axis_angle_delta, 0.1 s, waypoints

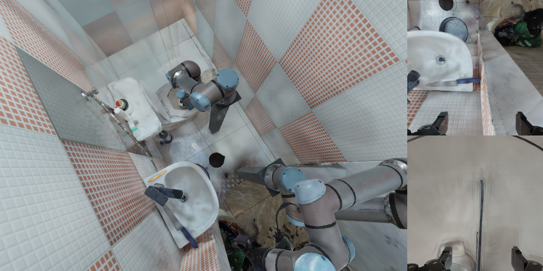R 102 -636 378, -26 -10 -96, -34 94 0, 79. L 373 358 1534, 46 2 -89, -3 100 1, 88. Camera 332 32 2267, -8 -14 -99, -86 51 0

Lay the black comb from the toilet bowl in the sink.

right position: -0.6 -0.2 -1.9; rotation: 0.59 -0.58 -0.56 0.9; gripper: 5.0
